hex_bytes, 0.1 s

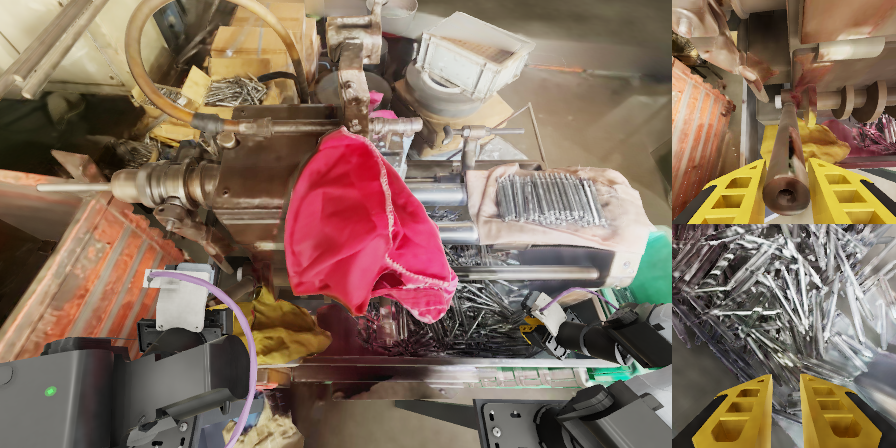R 438 744 134, -33 87 38, 68 -6 73, 17. L -189 456 103, -2 74 67, 100 6 -3, 26. Camera 539, -1 88 48, 100 1 0

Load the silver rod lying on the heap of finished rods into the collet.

8187EA85F7F18397C7D4A800800800800800800FFF
